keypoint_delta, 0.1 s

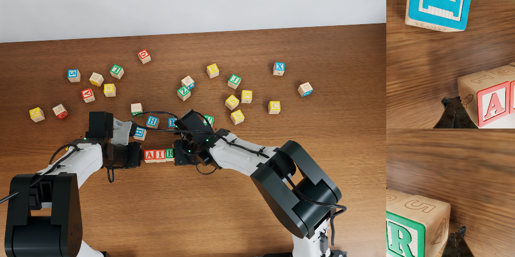R -48 905 274, -43 89 14, 90 41 15, 0. L -166 903 268, 41 89 20, 91 -41 -3, 0. Camera 924, -1 93 37, 100 1 0

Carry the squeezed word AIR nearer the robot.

R494499500502501500502501500 L505500500501500500501500500
